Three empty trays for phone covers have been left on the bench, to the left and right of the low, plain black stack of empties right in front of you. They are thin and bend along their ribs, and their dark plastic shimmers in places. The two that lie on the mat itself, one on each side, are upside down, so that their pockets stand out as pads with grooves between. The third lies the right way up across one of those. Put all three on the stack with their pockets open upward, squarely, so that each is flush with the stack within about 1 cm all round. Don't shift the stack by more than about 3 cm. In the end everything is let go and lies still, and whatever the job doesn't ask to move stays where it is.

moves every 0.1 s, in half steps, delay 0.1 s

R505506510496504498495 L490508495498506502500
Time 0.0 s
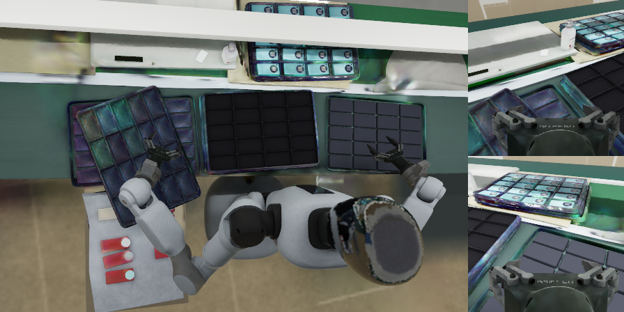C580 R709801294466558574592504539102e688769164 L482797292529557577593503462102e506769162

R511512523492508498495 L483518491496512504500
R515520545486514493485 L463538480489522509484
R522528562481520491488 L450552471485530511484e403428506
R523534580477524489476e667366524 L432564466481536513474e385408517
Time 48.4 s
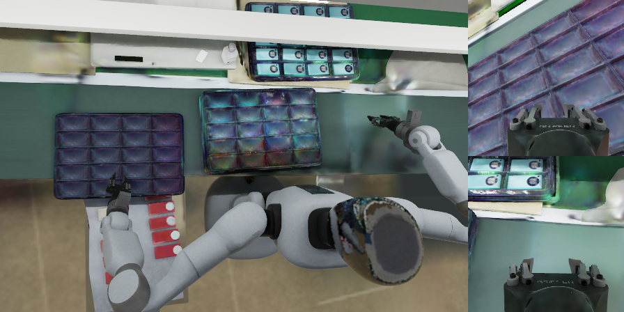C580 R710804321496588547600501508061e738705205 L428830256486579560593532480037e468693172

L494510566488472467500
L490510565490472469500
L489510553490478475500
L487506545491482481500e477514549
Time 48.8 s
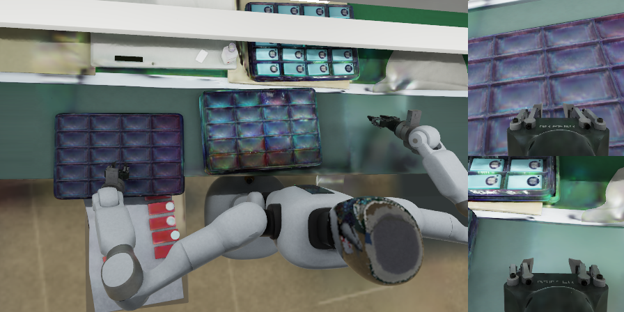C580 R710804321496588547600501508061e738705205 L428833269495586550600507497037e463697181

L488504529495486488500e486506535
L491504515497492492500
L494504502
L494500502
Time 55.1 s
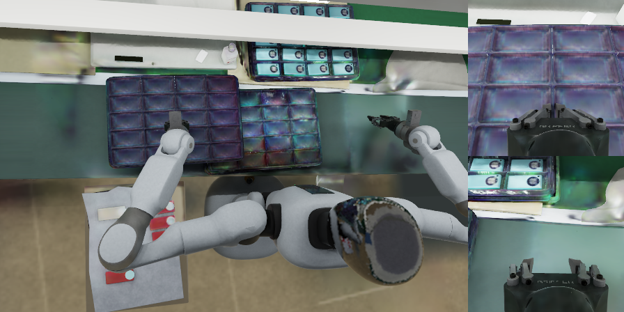C580 R710804321496588547600501508061e738705205 L494802312495588547600501508009e457701203

L626492532
L629494520
L629496514
L630496504
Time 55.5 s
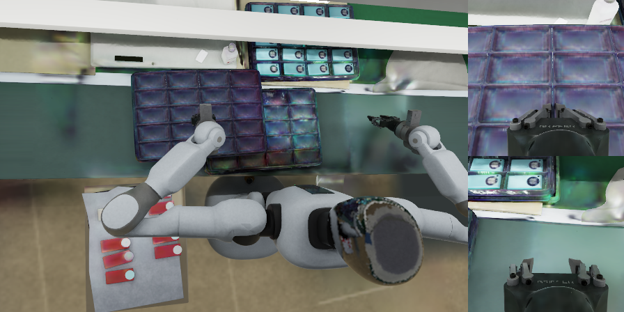C580 R710804321496588547600501508061e738705205 L519802316495588547600501509009e456715223

L630498496
L629502486
L628506478e558600606
L626506474e569570619
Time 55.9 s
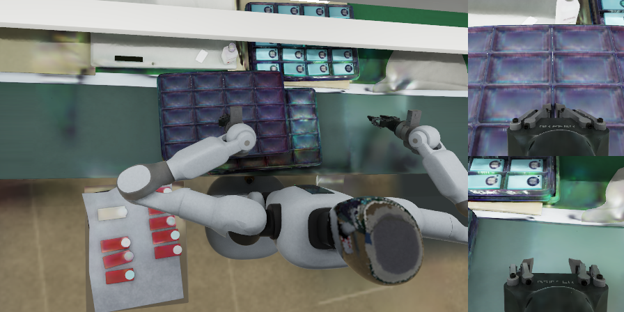C580 R710804321496588547600501508061e738705205 L545802315495588548600501509009e464729247

L628508472
L622506476
L614506477e618394672
L595506482e624408638
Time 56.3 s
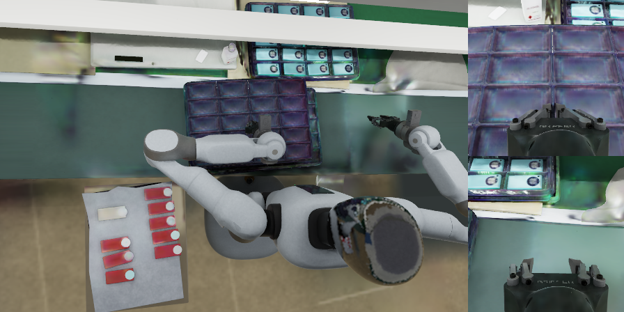C580 R710804321496588547600501508061e738705205 L572804307497589546600499509009e482728274

L583504489
L561514494
L542520495e568476542
L516526501e544470527
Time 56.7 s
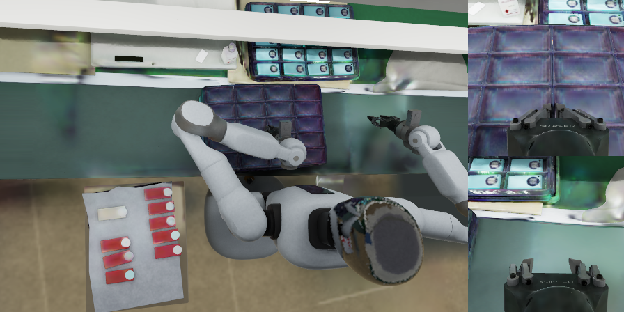C580 R710804321496588547600501508061e738705205 L585807305496588547600500508009e500719291

L504526506
L494518504
L500506502e508492504
Le508490504
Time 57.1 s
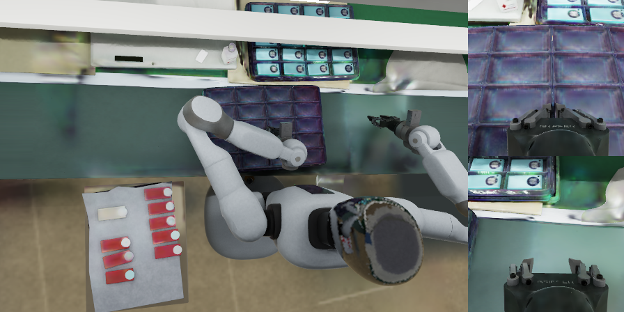C580 R710804321496588547600501508061e738705205 L586811305496588547600500508009e504716294

L500498504
hold
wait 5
L500516502
L500530504500498500492
